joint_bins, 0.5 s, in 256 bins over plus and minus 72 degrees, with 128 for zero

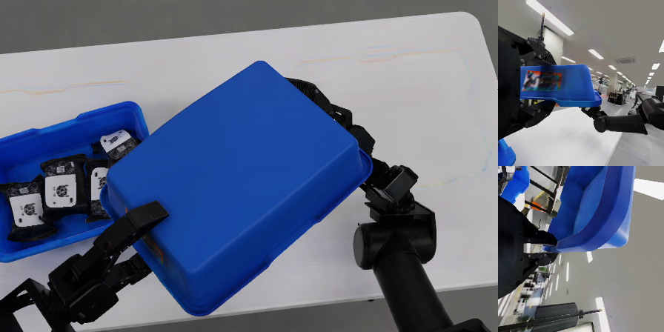R joints -20 -11 16 -52 -27 -60 45, 535 -108 311, 57 64 52, 60 -75 27, 15. L joints 27 35 6 -134 -41 -34 -16, 342 66 345, 57 -82 -1, -12 -7 -99, 80. Camera 146 -15 1016, 36 -4 -93, -10 -100 0

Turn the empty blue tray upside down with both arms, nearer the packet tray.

129 125 131 127 129 129 123 128 128 128 128 128 128 127 128 96
